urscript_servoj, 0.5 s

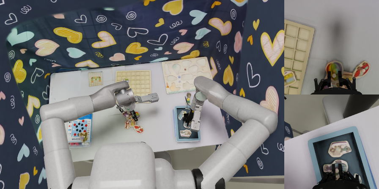R joints 91 53 -129 -86 1 -48 59, 284 -306 29, -41 14 -90, 31 95 0, 8. L joints -84 16 108 -85 -77 64 -13, 368 -8 33, -4 -12 -99, -97 -24 7, 19. Camera 27 -40 1206, 36 -2 -93, -9 -100 -2
servoj([1.5951, 0.9198, -2.2543, -1.4964, 0.0178, -0.8436, 1.0211]) # right
rq_move(224) # right
servoj([-1.4634, 0.2768, 1.8846, -1.4794, -1.3438, 1.1189, -0.2216]) # left
rq_move(187) # left

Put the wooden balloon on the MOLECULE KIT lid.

servoj([1.5674, 0.9204, -2.2305, -1.4835, 0.0127, -0.8467, 1.0273]) # right
rq_move(170) # right
servoj([-1.4900, 0.2577, 1.9423, -1.4702, -1.4102, 1.0725, -0.1854]) # left
rq_move(255) # left
